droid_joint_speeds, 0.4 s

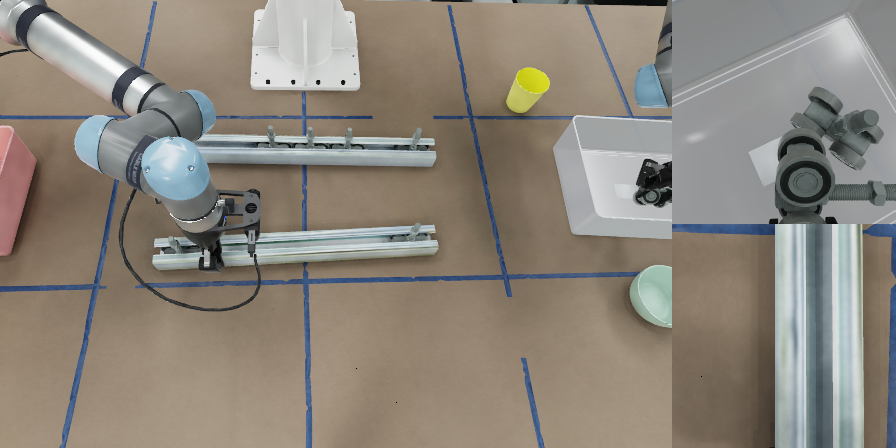R joints 40 -51 78 -79 116 -31, 538 -175 24, 0 0 -100, 100 3 0, 54. L joints -65 -90 -91 -102 -129 184, 463 700 76, -12 11 -99, 52 86 4, 35. Camera 853 -6 814, -42 7 -91, 5 100 5

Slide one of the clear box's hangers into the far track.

[0.00, 0.00, 0.00, 0.00, 0.00, 0.00, 0.84, -0.09, -0.14, -0.35, 0.42, -0.30, 1.10, 1.00]
